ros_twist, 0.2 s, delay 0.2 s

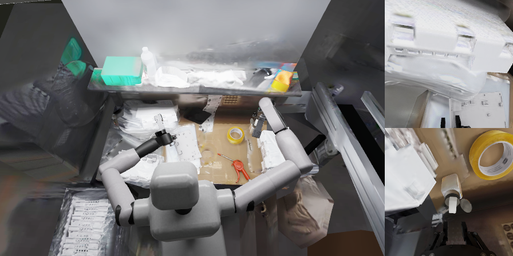R 506 -484 180, 30 -15 -94, 47 88 1, 24. L 493 62 44, 38 -10 -92, 25 -95 20, 19. Camera -150 -37 1337, 48 -3 -88, -10 -99 -2

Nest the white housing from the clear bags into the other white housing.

right_twist: {linear: {x: 0.000, y: 0.000, z: 0.000}, angular: {x: 0.00, y: 0.00, z: 0.00}}
right_gripper: {position: 0.025}
left_twist: {linear: {x: -0.031, y: -0.006, z: 0.039}, angular: {x: 0.01, y: -0.01, z: 0.00}}
left_gripper: {position: 0.000}
